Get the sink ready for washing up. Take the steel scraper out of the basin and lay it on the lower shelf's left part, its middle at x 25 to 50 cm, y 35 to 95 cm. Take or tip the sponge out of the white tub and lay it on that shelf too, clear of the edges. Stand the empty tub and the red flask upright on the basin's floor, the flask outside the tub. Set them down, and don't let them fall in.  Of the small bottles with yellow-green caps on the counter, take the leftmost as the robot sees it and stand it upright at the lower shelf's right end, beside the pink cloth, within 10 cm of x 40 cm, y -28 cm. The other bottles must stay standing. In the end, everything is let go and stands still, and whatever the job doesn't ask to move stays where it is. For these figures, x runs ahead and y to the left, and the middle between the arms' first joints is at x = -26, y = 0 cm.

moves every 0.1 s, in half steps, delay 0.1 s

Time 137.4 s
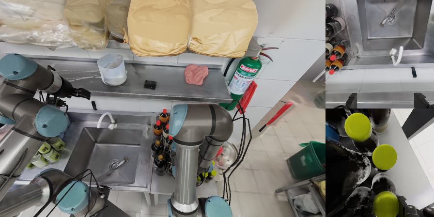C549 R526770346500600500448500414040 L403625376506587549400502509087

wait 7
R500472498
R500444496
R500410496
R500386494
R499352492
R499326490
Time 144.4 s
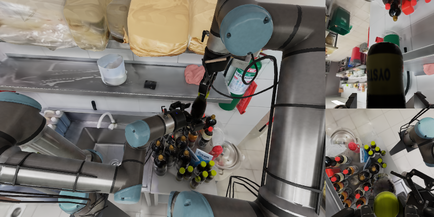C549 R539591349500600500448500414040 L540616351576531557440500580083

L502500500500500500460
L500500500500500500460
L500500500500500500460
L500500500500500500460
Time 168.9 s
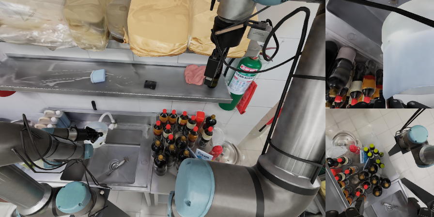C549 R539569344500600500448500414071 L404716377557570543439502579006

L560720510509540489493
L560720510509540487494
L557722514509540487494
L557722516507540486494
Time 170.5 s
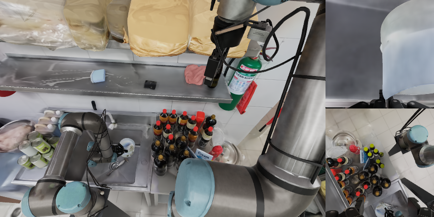C549 R539569344500600500448500414071 L428820396587548509490500599006

L533710574501518484494
L530712568501516486494
L525708552501512490494
L520702535501508492494
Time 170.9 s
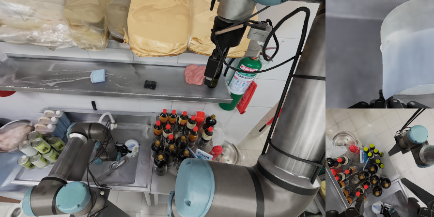C549 R539569344500600500448500414071 L432845405591542502498500600006

L515674521500504496494
L509648511
L506612504
L504586502
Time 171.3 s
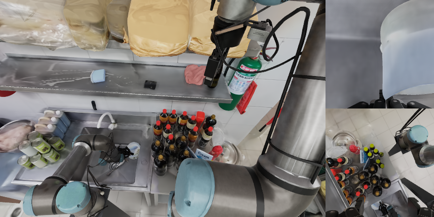C549 R539569344500600500448500414071 L434867409592540500500500600006

L502568500
L502558500
L502542498
L502528498
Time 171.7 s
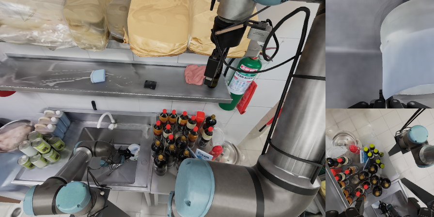C549 R539569344500600500448500414071 L434876409592540500500500600006

L502516498
L500508498
L500504500
hold
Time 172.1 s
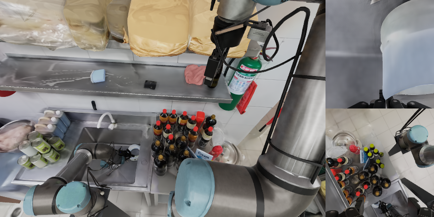C549 R539569344500600500448500414071 L434879409592540500500500600006

hold
hold
hold
hold
L500500500500500500538
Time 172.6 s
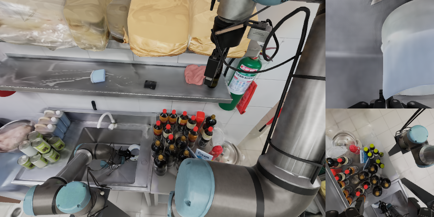C549 R539569344500600500448500414071 L434879409592540500500500600006

L500500500500500500538
L500498500500500500538
L500498500500500500538
L500498500500500500530
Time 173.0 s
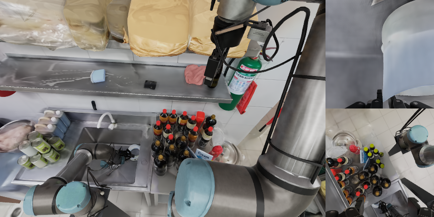C549 R539569344500600500448500414071 L434879409592540500500500600020

L500498502500500500516
L500498504
hold
hold
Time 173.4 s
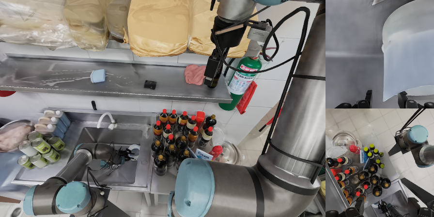C549 R539569344500600500448500414071 L434879409592540500500500600044

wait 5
L490472497
L478446499
L468424496504506502500
L460410495506510506500
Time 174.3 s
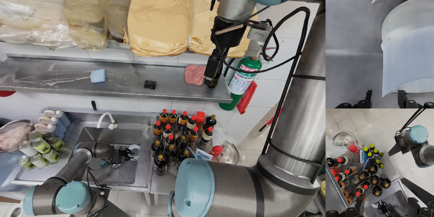C549 R539569344500600500448500414071 L433876409592540500500500600043

L461428490513522517500
L461446484518532527500
L461466476528546540500
L460478469533558548500
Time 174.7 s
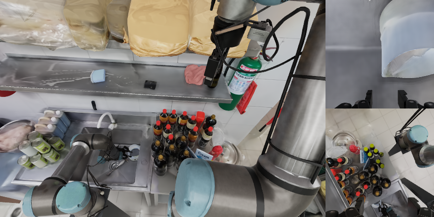C549 R539569344500600500448500414071 L429868408589546495508496600043

L454484465540572561500
L448486461546584569500
L443486458549592577500
L438486460553598581500
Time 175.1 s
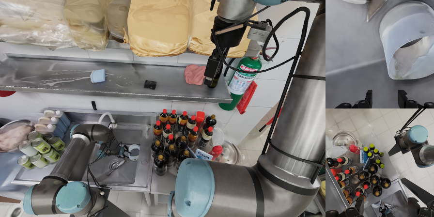C549 R539569344500600500448500414071 L424866404572567482537486592043

L436484462555602584500
L434484464557604584500
L432488472558610572500
L431492478556616562500
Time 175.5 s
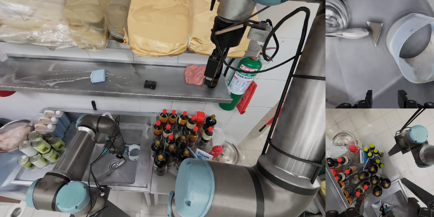C549 R539569344500600500448500414071 L416865399535591477575487564043

L431504490550626541509
L432512498541634525509
L434522506531636512514
L435530506524638505514
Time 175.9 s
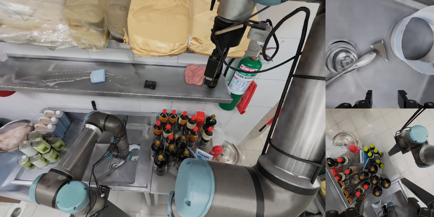C549 R539569344500600500448500414071 L408865398507599488598495517046

L439532506518630501513
L443532506516622501510
L451544507514606499510
L458558505512594499508
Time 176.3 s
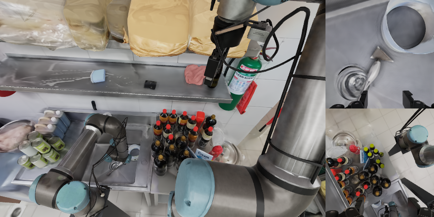C549 R539569344500600500448500414071 L402868399501600494595497468058

L468588504510570499505
L476616502506552500500
L484636499504532500500
L490648497502520500500
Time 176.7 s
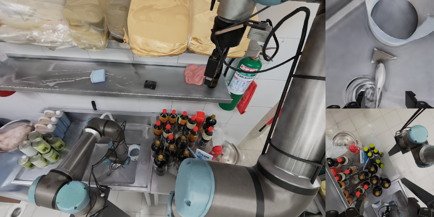C549 R539569344500600500448500414071 L397876400500600499577499436065

L494636496500510500500
L496618496
L496584494
L498554494
